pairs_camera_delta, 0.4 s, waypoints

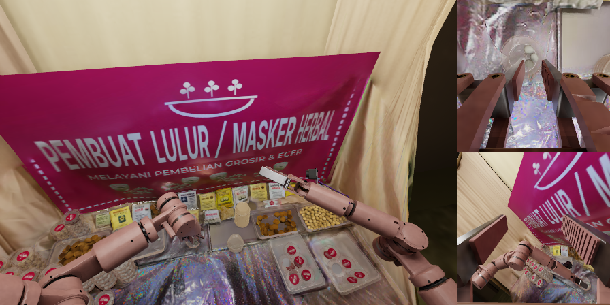R 90 45 543, -88 -39 28, 28 5 96, 68. L -126 332 826, 10 61 78, 99 -15 -1, 23. Base. Camera 833, 0 -77 -63

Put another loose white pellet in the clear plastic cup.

R: position x=+0 y=+0 z=+0 rotation rx=+0.0 ry=+0.0 rz=+0.1 grip=+1 | L: position x=-29 y=-14 z=-23 rotation rx=-0.2 ry=-0.3 rz=+0.3 grip=+1 | base forward=+0 left=+0 turn_left=+0.0
